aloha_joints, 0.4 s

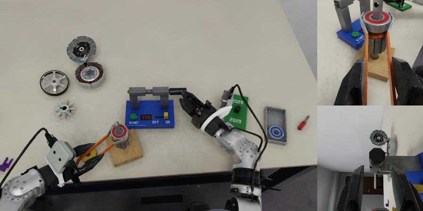R joints -21 -4 -30 14 89 52 -6, 393 -123 102, 89 46 0, 0 -1 -100, 35. L joints -35 78 -58 3 -65 -13 -40, 297 126 107, 40 -85 -35, -90 -43 -1, 30. Camera 60 31 687, 48 -12 -87, -25 -97 0
[-0.604, 1.355, -1.015, 0.044, -1.137, -0.219, -0.696, 0.36, -0.368, -0.066, -0.529, 0.247, 1.558, 0.913, -0.108, 0.42]

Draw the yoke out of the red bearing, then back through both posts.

[-0.604, 1.357, -1.015, 0.042, -1.136, -0.219, -0.696, 0.00, -0.356, -0.060, -0.533, 0.235, 1.566, 0.914, -0.111, 0.44]
